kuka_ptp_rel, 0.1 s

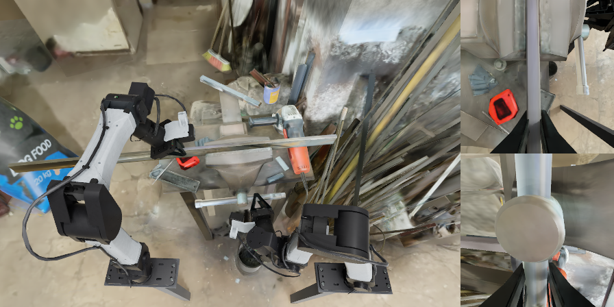R joints 77 115 24 64 64 -65, 219 -30 48, 96 18 -19, 19 2 98, 21. L joints -4 93 87 -77 33 76, 303 197 201, 6 -54 -84, -99 -13 1, 10. Camera -120 39 892, 52 2 -86, 3 -100 -1

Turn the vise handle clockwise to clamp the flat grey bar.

R: PTP_REL {A1 -0.06, A2 0.07, A3 -0.09, A4 -0.05, A5 -0.01, A6 2.70}
R: GRIP(0.0)
L: GRIP(0.0)
